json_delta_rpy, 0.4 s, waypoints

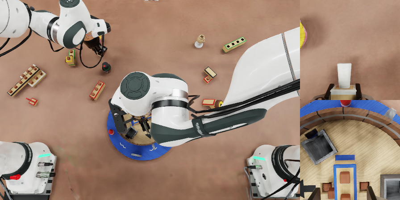R 168 42 132, 2 2 -100, 93 36 3, 66. L 543 283 35, 6 -3 -100, -48 -88 0, 32. Camera 0 1 849, 32 1 -95, 1 -100 0

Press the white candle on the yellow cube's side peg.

{"right": {"position": {"x": -1.0, "y": -7.9, "z": 19.9}, "rotation": {"roll": -0.9, "pitch": 1.2, "yaw": 0.2}}, "left": {"position": {"x": -3.6, "y": 1.5, "z": 6.4}, "rotation": {"roll": 0.0, "pitch": 0.1, "yaw": 0.0}, "grip": 0.00}}
